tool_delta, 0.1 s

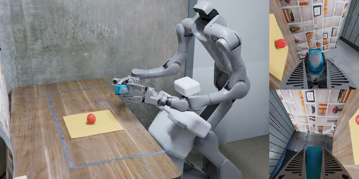R -94 645 1773, -24 -17 -96, -21 97 -12, 53. L -45 655 1772, -96 -18 20, 21 -97 11, 67. Camera 845, 0 34 94, 100 0 0

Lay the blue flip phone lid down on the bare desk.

R500500500500500500488 L497501501500480501501
